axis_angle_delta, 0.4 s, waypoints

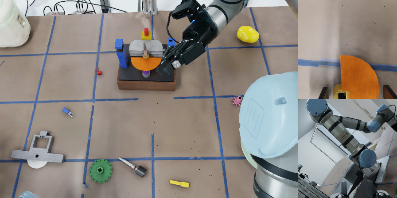R 478 -47 329, -74 67 -2, 49 51 -71, 33. L 278 599 7, 0 -1 -100, 11 -99 1, 83. Camera 177 -28 802, 42 4 -91, -1 -100 -5

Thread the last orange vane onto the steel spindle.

right position: 0.0 0.0 0.0; rotation: -0.68 0.57 -0.46 0.1; gripper: 3.4
left position: 0.0 0.0 -0.1; rotation: 0.80 0.28 0.53 0.1; gripper: 5.8
